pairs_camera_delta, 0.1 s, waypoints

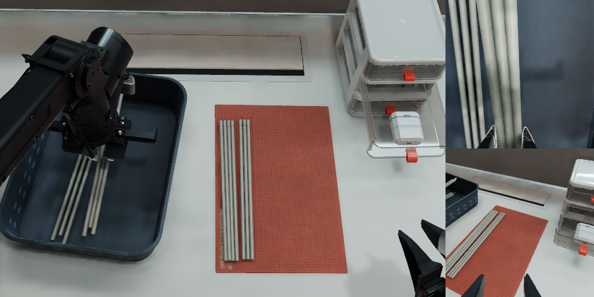R 229 102 691, -42 -60 68, 90 -35 25, 27. L -180 8 893, -3 41 91, 99 12 -2, 19. Camera 861, 5 -49 -87

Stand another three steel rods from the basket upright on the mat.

R: position x=+0 y=-1 z=-1 rotation rx=+0.1 ry=-0.1 rz=+0.3 grip=+1 | L: position x=+3 y=-14 z=-25 rotation rx=+3.8 ry=+0.8 rz=+1.0 grip=-19
